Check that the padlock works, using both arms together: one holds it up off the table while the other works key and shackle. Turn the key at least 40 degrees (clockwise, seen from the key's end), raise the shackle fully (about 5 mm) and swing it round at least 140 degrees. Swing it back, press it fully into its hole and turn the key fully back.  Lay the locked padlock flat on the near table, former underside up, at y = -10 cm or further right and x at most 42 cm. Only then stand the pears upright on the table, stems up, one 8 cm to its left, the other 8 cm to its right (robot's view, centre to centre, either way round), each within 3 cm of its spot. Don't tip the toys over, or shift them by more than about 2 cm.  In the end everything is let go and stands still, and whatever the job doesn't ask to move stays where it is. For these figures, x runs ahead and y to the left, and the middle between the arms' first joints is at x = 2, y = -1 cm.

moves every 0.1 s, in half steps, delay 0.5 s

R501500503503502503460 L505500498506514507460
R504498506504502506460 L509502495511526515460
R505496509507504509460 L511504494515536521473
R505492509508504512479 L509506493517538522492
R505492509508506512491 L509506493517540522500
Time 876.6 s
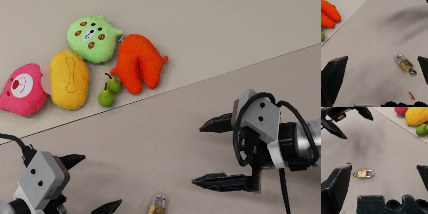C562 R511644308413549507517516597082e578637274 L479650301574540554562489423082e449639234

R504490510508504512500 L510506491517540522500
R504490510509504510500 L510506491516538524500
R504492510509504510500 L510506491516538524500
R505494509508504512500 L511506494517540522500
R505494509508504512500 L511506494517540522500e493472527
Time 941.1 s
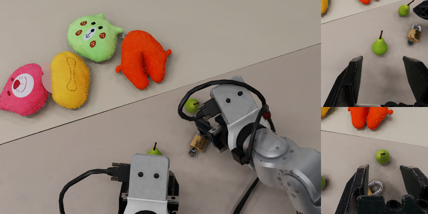C562 R517660333456560567584500555038e558650273 L496656306506557582600500492046e452632251

L494486493
L495492496
L494498498
L496502498
hold
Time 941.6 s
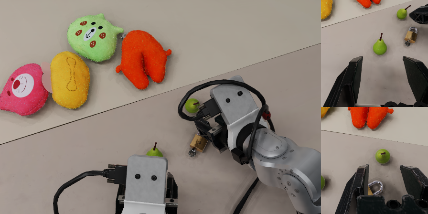C562 R517661333456560567584500555038e558650273 L496652305507557582600500492046e451631251

L496502498
L496502498
hold
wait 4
R492516514504500495500
R484530524507500492500
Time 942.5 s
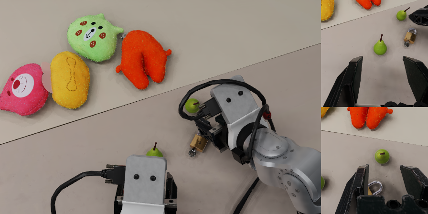C562 R517661333456560567584500555038e558650273 L495651304506557582600500492046e450630251

R483534526508500490500
R484526524507500492500
R487520523504500495500
R487516521
R489514517503500497500
R490512515
R492506510
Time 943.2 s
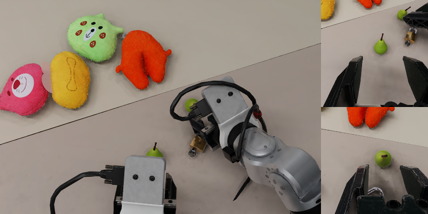C562 R515665336458559569584496555038e558650273 L495651304506558581600500493046e450630251

R492506510
R492506510
R491506511
R492504510
R493502506
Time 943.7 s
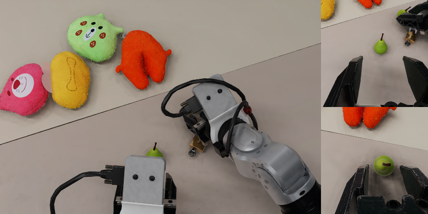C562 R513669340459559570584493554038e556649275 L495651304506558581600500493046e450630251

R495500502
R497498501501500498477
R497498501501500498477
R497498501500500500486
hold
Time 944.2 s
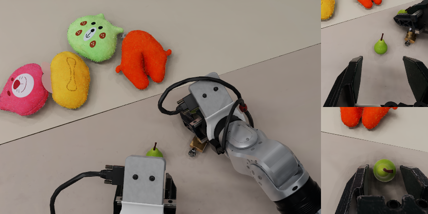C562 R512670342460559570584493554038e555649276 L495651304506558581600500493046e450630251

R497496501
R497496501
R497496501
R496496498
R497496501
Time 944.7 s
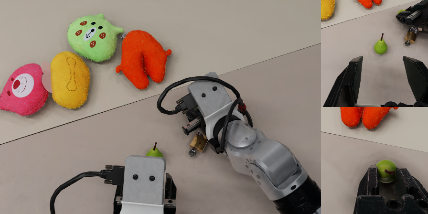C562 R512670342459559570584493554017e555649276 L495651304506558581600500493046e450630251

hold
hold
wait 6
R522482487498506504500
R544466477495512507500
R561466466494516510500
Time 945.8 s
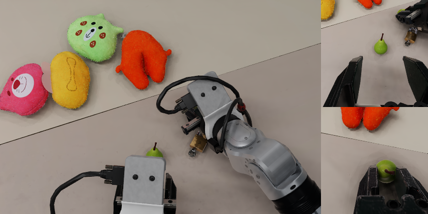C562 R511670342459559570584494554017e555649275 L495651304506558581600500493046e450630251

R563478467492514510500
R557488471494514509500
R535490482498508506500
R528500485498508506500
R524506484496508505500
R526510483494508504500
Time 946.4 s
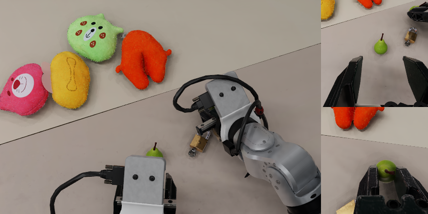C562 R520666338463560571588499547017e558650272 L495651304506558581600500493046e450630251

R521508485496506505500
R518508488496504505500
R515508489496504505500
R513506490496504505500
R512508487496504505500
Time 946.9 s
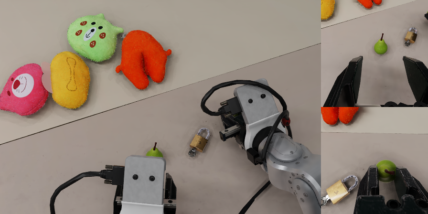C562 R527665335466559573591503541017e561652268 L495651304506558581600500493046e450630251

R512508487
R506508490
R502506494
R500504496
R500504496
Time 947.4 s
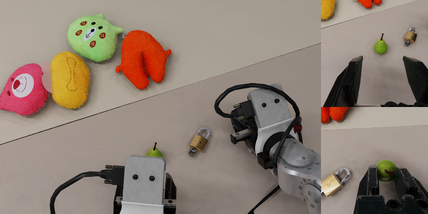C562 R531665333468560573593506536017e562652265 L495651304506558581600500493046e450630251

R500506496
R498506495
R498506495
R500506496
R498506495
R498506495
R498506495
R498506495
R498506495
R499514493
R498522495
R500522496
R500516500
R502514501
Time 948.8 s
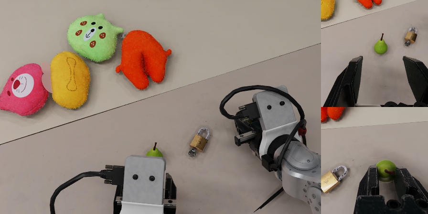C562 R532666332467560573593507536017e562653264 L495651304506558581600500493046e450630251

R503514499
R503510499
R502504501
R503504499499502497530
R503504499499502497530
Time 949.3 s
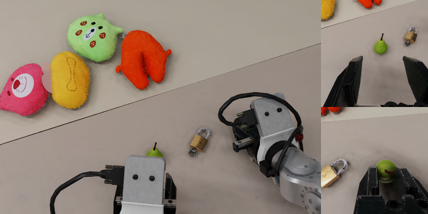C562 R532670331466560573593508536017e563653262 L495651304506558581600500493046e450630251

R503504499499502497518
R503506497
R503506497
R503506497
R503506497
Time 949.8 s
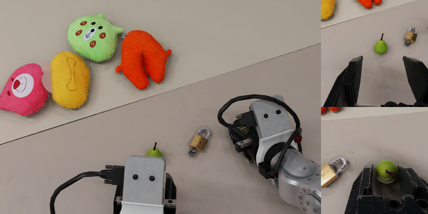C562 R531670332466559573593508536043e563653261 L495651304506558581600500493046e450630251

R511490483
R517474468
R524446456
R524424456
R525414459
R526410463
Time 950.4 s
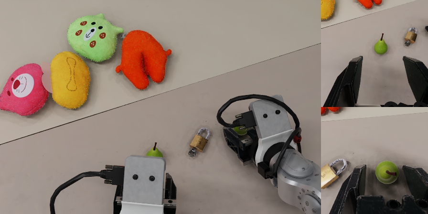C562 R532670331467560573593507536045e563653261 L495651304506558581600500493046e450630251

R518446473
R502472479493494506500
R494486487496494509500e520490504
R495496496498496506500
hold
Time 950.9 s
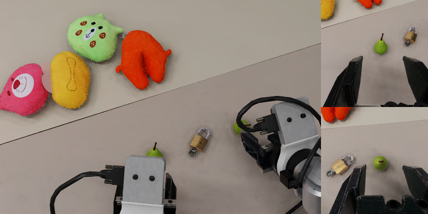C562 R538655324471559575594504533045e563653263 L495651304506558581600500493046e450630251

hold
hold
hold
hold
hold
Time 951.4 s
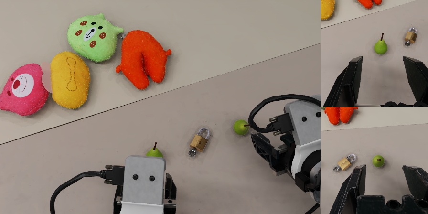C562 R539652321468560573593507536045e567650266 L495651304506558581600500493046e450630251

hold
hold
hold
hold
hold
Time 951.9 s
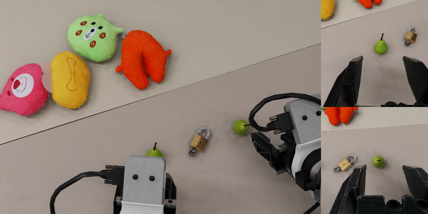C562 R539652321467560573593507536045e567650266 L495651304506558581600500493046e450630251

hold
hold
hold
hold
hold
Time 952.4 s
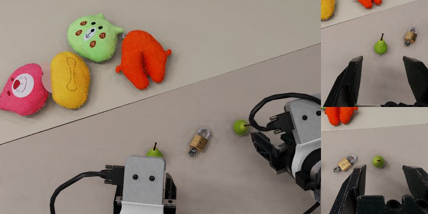C562 R539652321467560573593507536045e567650266 L495651304506558581600500493046e450630251

done
